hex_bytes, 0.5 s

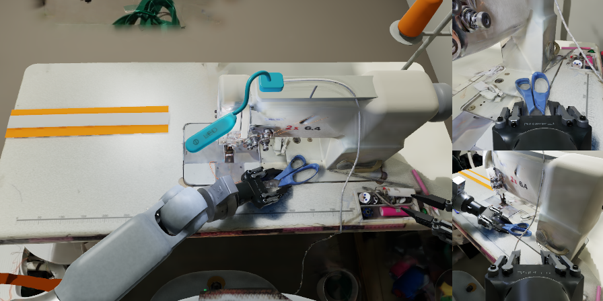R 394 588 162, -56 62 56, 71 0 70, 36. L 184 749 265, 82 40 40, 43 1 -90, 45. Camera 756, 4 91 41, 100 -5 0

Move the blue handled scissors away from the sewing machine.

800800800800800800A4A89881778E800800800FFF
